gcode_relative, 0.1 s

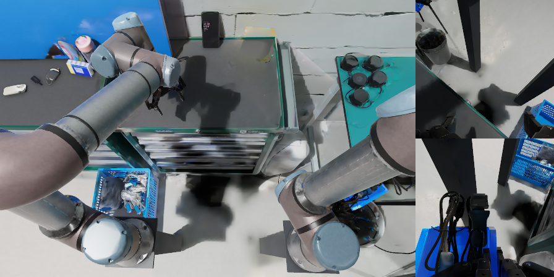R 241 -501 -32, -22 38 -90, 87 50 0, 10. L 443 168 160, -37 -28 -89, -62 79 0, 87. Camera -4 -5 954, 38 5 -92, 2 -100 -5

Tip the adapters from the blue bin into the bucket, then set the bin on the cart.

T1 G91 G1 X-6.3 Y-15.5 Z-20.4 A-0.5 B-0.3 C-2.7 S0.0
T2 G91 G1 X0.0 Y0.0 Z0.0 A0.0 B0.0 C0.0 S87.6
